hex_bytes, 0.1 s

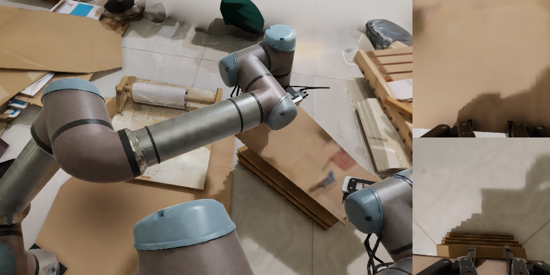R 423 761 226, 2 99 10, -84 7 -54, 40. L 213 736 520, 12 99 -9, -87 6 -48, 40. Camera 900, 0 85 53, 100 0 0

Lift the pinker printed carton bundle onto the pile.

8018058368008008008A77FA801833800800800891
